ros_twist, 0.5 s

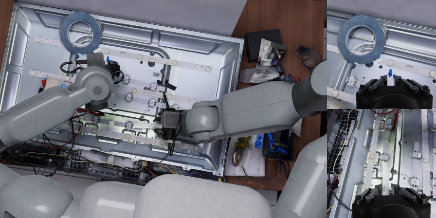R 269 68 88, 1 43 -90, 99 14 7, 24. L 435 248 106, 48 12 -87, 26 -97 1, 16. Camera 108 13 1361, 17 3 -99, 17 -99 0

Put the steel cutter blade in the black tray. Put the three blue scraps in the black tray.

right_twist: {linear: {x: 0.000, y: 0.013, z: -0.019}, angular: {x: 0.00, y: 0.00, z: 0.00}}
right_gripper: {position: 0.025}
left_twist: {linear: {x: 0.007, y: 0.001, z: -0.016}, angular: {x: 0.00, y: 0.00, z: 0.00}}
left_gripper: {position: 0.015}
